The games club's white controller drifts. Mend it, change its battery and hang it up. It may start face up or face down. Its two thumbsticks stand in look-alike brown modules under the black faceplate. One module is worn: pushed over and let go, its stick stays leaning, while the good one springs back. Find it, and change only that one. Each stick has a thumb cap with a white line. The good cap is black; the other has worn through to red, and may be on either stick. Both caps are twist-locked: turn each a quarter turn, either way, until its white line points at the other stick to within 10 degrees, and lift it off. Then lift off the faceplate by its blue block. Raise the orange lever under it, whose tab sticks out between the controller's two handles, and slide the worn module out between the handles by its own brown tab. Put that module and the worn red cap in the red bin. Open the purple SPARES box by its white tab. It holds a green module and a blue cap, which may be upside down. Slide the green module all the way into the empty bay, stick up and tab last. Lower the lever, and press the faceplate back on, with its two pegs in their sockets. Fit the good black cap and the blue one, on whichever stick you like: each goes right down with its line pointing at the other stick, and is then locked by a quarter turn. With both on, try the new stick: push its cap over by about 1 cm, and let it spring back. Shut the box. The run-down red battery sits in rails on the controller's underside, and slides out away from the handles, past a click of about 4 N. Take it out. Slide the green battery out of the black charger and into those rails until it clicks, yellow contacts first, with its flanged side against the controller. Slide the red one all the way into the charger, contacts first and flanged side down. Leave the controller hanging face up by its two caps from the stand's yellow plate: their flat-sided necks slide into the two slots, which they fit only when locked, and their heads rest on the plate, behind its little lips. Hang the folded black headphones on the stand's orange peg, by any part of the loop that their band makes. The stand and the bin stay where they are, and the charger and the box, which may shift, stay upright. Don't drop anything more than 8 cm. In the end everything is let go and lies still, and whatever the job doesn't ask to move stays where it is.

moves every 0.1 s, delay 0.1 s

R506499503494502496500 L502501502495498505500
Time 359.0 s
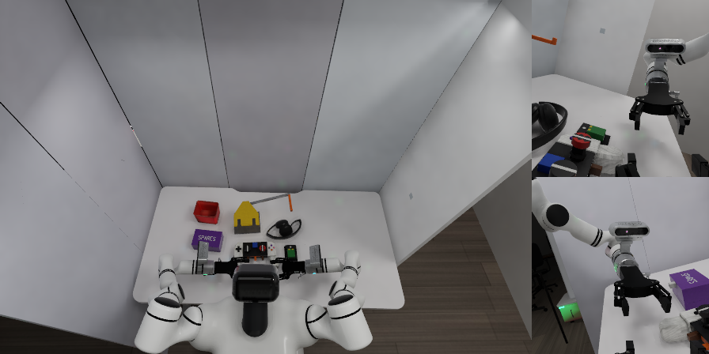C556 R511806341404526501508525597062e570754303 L489806342598520505510474404062e426756301

R512498506488504491500 L505502505490496511500
R520497507481507485495 L511502505485492517500
R526496509474511480495 L514503506480488523500
R528495511474514478494 L515502509481485524500
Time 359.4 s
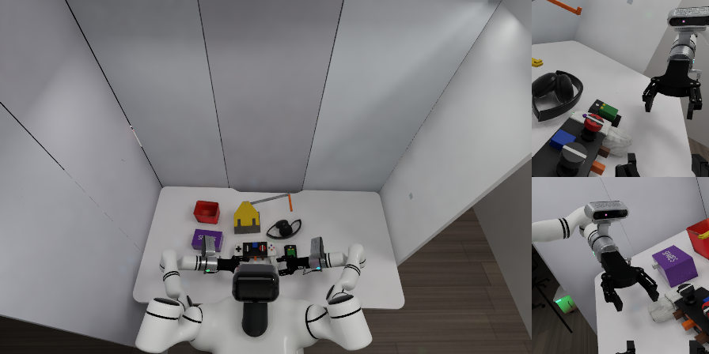C556 R518804344410543501523545586059e568755301 L491807345590542507526459413062e433760293

R528495512476515478500e508498502 L511501512483483524500
R528494513478517478494e513495504 L506504513484481525495
R534494515479520478500 L509502513486481525495
R533495514481521478494 L509501514488479525495
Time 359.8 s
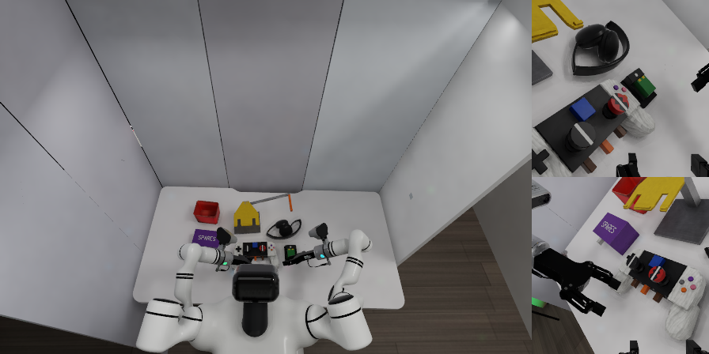C556 R530802349428570501559561553052e569754302 L496809348566574511564452439059e435761290

R532493515483522477500 L510501514490479525500
R528493514486522479495e509489517 L511500514492479524500
R526493513489520481500e511488515 L510499514493478525500
R520495510493514487500 L510498514496479523500
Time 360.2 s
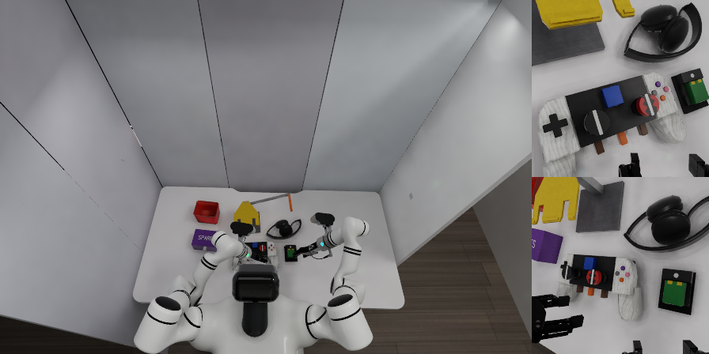C556 R543800354453588500588547513046e571751309 L500811353531594513593473476056e442754307

R513497507496508491500 L511497513499481521500
R505499503499504496500 L508497508500487515500
R502499501e514497497 L508496506500494509500
Re515497497 L504499503500497504500
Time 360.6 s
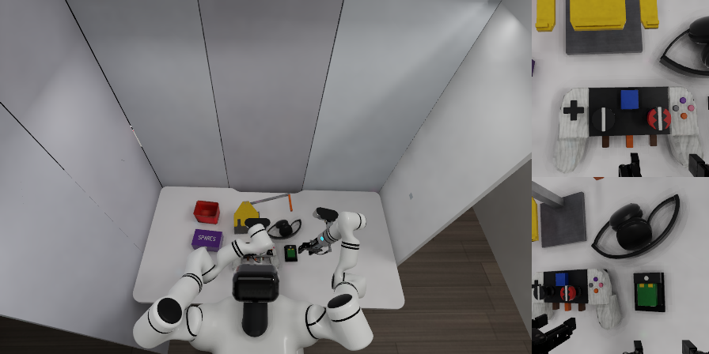C556 R547799357463593500593537501045e572749312 L502810356504599514600496501056e454741322

R504499501 L502498501
hold
hold
hold
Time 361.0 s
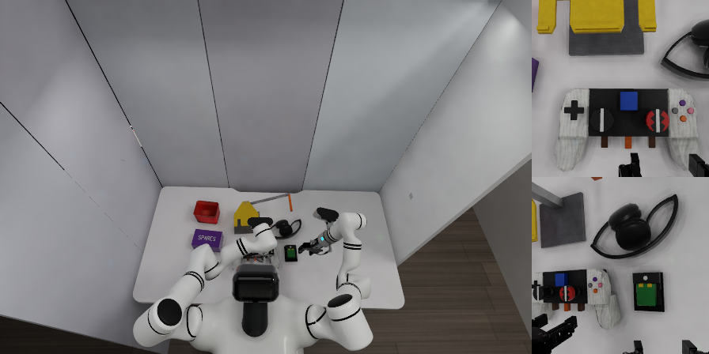C556 R548799357463593500593537500045e575748311 L503810357500599514600500504056e457738324

hold
hold
hold
hold
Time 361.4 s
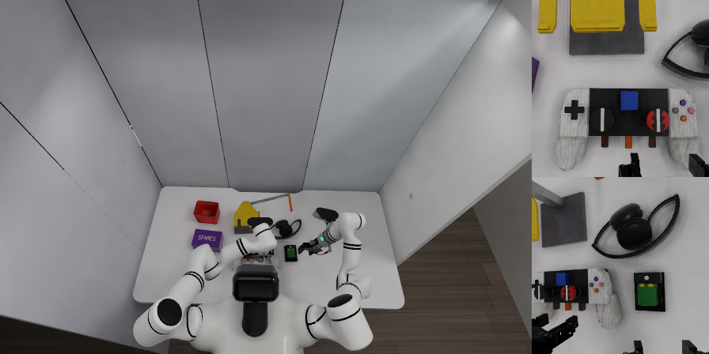C556 R547799357462593500593538500045e575748311 L503810357500599514600500504056e457738324

L500503511
L499506522
L499509527
L500510524e503482512
L500509518e503482511
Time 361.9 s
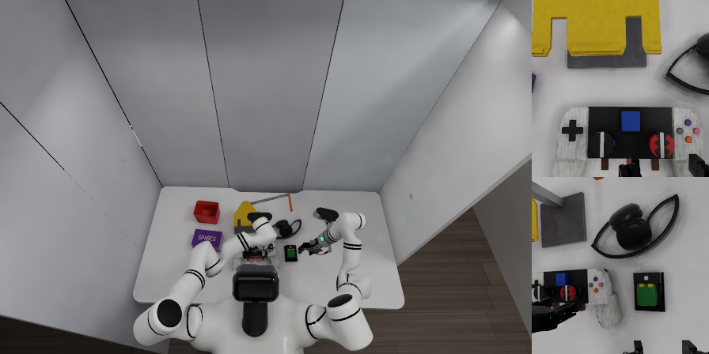C556 R547799357463593500593537500045e575748311 L503814365499599514600500503056e459735326

L503507513
L506509506
L506506500
L508502498
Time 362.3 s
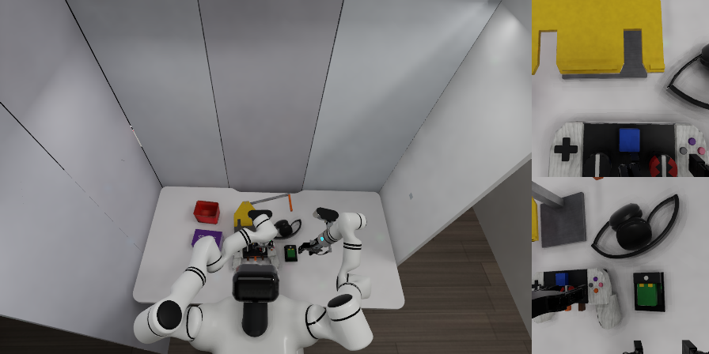C556 R547799357463593500593537500045e575748311 L503817369499599514600500504056e460731328

L509500499e508489503
L510500499e508488504
L507498502
L506499502
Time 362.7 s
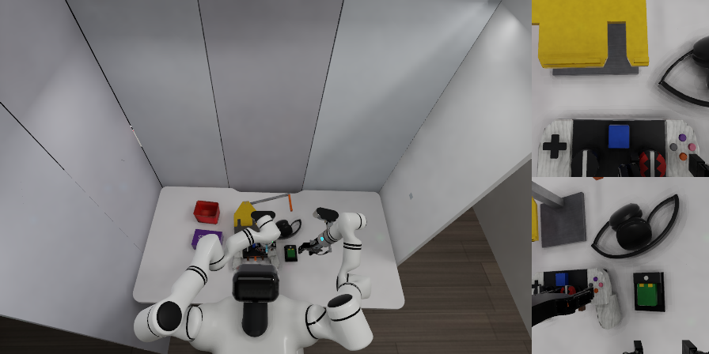C556 R547799357463593500593537500045e575748311 L506818368500599514600500504056e463728328

L507499501
L509499500
L507500499
L504500499
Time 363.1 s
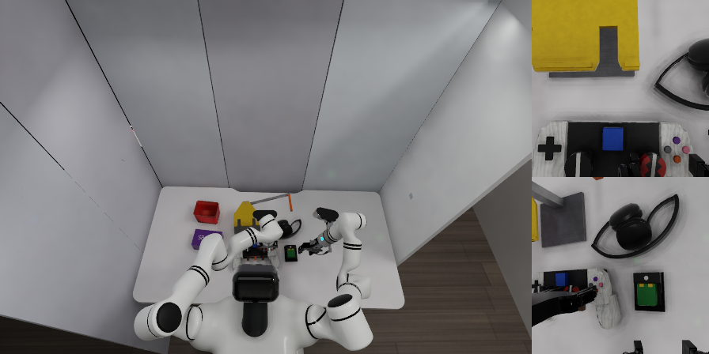C556 R547799357463593500593537500045e575748311 L508817369499599514600500504056e465726328

L502500499e502495502
Le501495502
L501499501
hold
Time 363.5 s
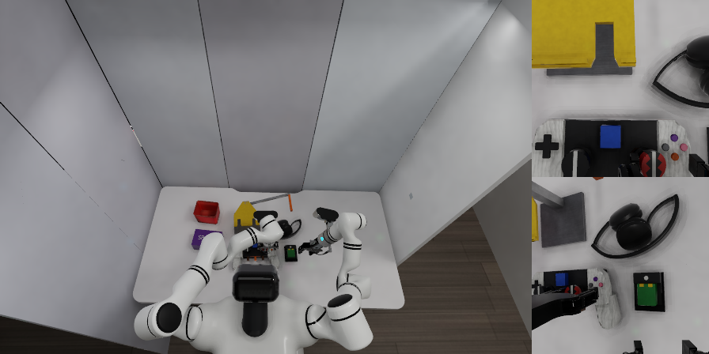C556 R547799357463593500593537500045e575748311 L509817369499599514600500504056e466726329

hold
hold
hold
hold
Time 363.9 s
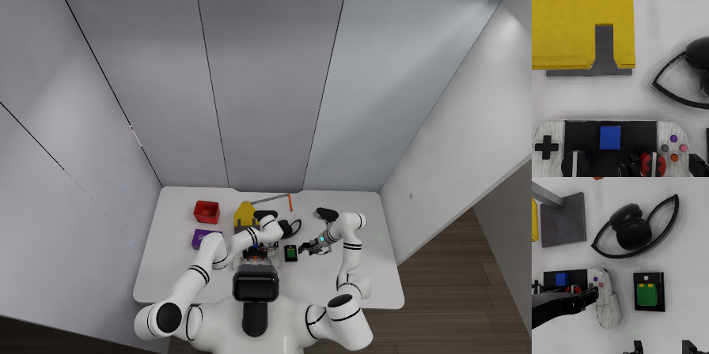C556 R547799357463593500593537500045e575748311 L509818369500599514600500504056e466726329

hold
hold
L496500500
L493500500
L490500500
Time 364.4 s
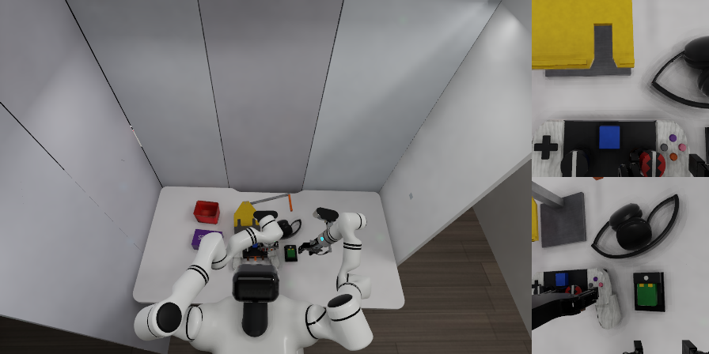C556 R547799357463593500593537500045e575748311 L509817368500599514600499503056e465726329

L493500501
L493501501
L493501500e493495505
L491501500e492494506
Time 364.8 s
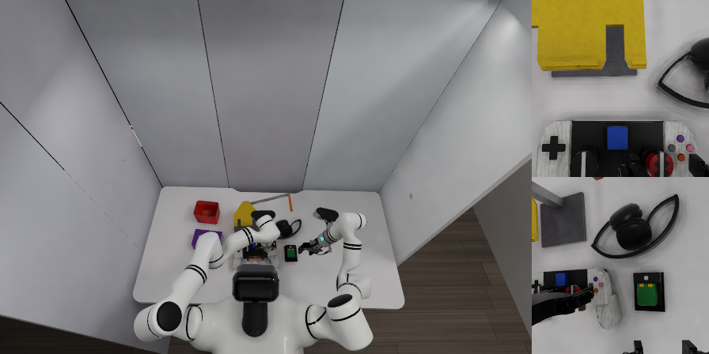C556 R547799357463593500593537500045e575748311 L506818368500599514600500503056e461727330

L494498501
L494499501
L496501500
L498501500
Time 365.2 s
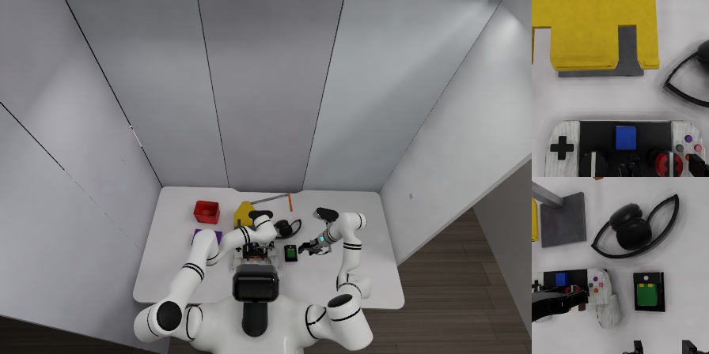C556 R547799357463593500593537500045e575748311 L504817368500599514600499503056e458726332

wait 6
L498500500500499500494
L496500500500499500494
L497500500500500500488
L499499501500500500488
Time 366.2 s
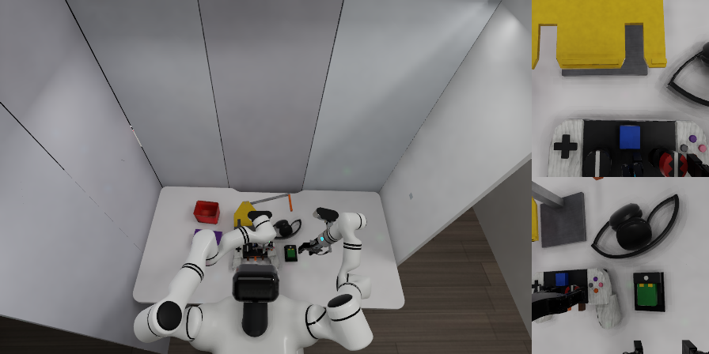C556 R547799357463593500593537500045e575748311 L503818368500599514600500504049e458726332

L500499501500500500488
L500499500500500500488
L500499500500500500488
L500499500500500500488
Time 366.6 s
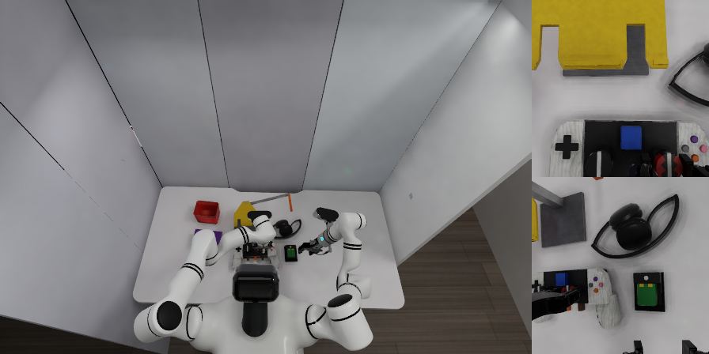C556 R547799357463593500593537500045e575748311 L503818368499599514600500504034e458726332

L500500501500500500488
L500500500500500500488
L500500500500500500494
L500500500500500500494
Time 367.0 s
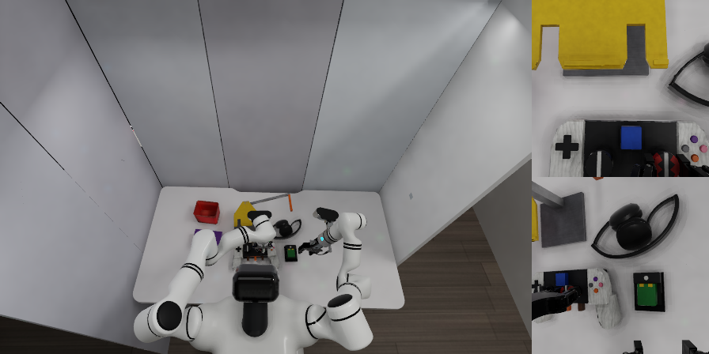C556 R547799357463593500593537500045e575748311 L503817368499599514600500504027e458726332

L500500500500500500494
L500500500500500500504
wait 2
L501500500500509500500
L501500500500519500500
L500500500500531500500
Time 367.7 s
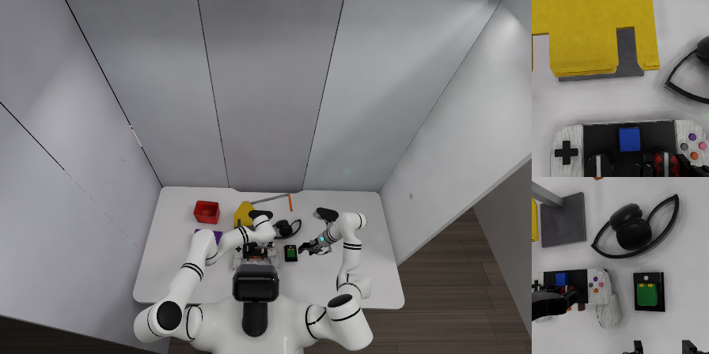C556 R547799357463593500593537500045e575748311 L503817368500599514600500494027e456726332

L500500500500540500500
L500500501500541499500
L500500501499541499500
L499500501499541500500
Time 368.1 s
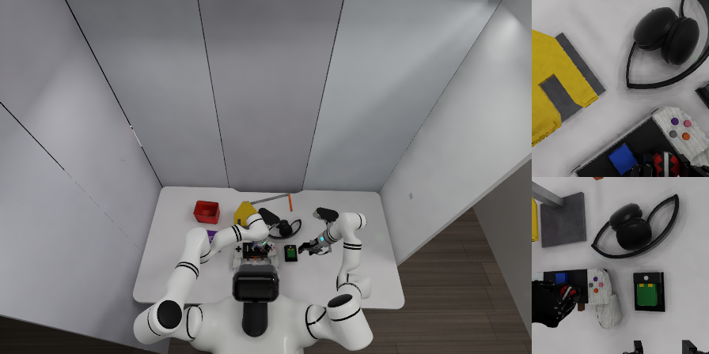C556 R547799357463593500593537500045e575748311 L503817368508599511578501438027e451726334

L500500500500541500500
L500500500500538499500
L500500500500535499500
L500499501500524500500
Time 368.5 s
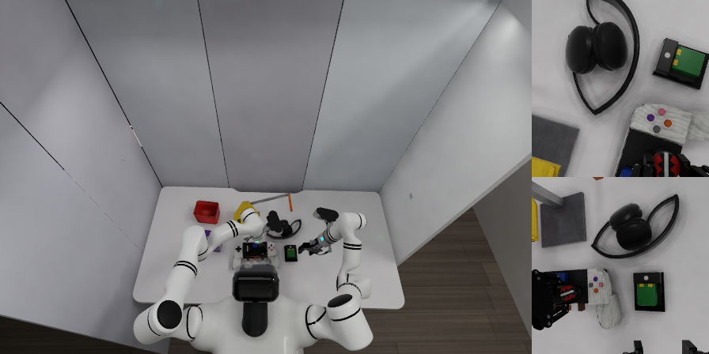C556 R547799357463593500593537500045e575748311 L503818368513599505534500406027e449725335

L500499501500513500500
L501500500500506500500
hold
L501498500
